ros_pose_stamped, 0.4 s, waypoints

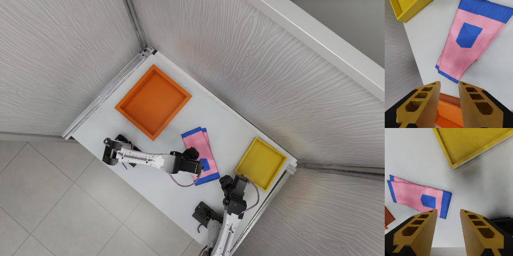R 210 -233 149, 16 12 -98, -37 -91 -17, 39. L 209 -2 177, 36 -17 -92, -92 12 -38, 29. Camera 235 24 1254, 8 6 -100, 63 -78 0
right_pose: {position: {x: 0.2104, y: -0.2326, z: 0.1489}, orientation: {x: -0.976, y: 0.194, z: -0.069, w: 0.075}}
right_gripper: {position: 0.0392}
left_pose: {position: {x: 0.2093, y: -0.0020, z: 0.1774}, orientation: {x: -0.636, y: 0.744, z: -0.185, w: 0.084}}
left_gripper: {position: 0.0291}

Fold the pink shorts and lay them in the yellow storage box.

right_pose: {position: {x: 0.1492, y: -0.1876, z: 0.0638}, orientation: {x: -0.961, y: 0.275, z: 0.002, w: 0.023}}
left_pose: {position: {x: 0.2153, y: 0.1406, z: 0.2008}, orientation: {x: -0.785, y: 0.590, z: -0.177, w: 0.066}}
left_gripper: {position: 0.0297}
